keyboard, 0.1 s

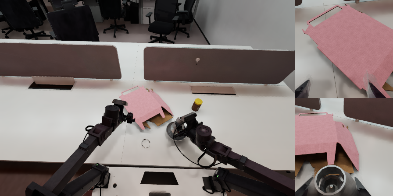R 193 641 367, -39 33 86, 91 0 42, 48. L -123 635 417, 21 57 79, 97 -1 -25, 69. Camera 817, 1 77 64, 100 -2 0

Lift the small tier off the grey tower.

R> a3 r16 w5 k1 j4 x10 L> d14 r11 s1 i2 e2 l1
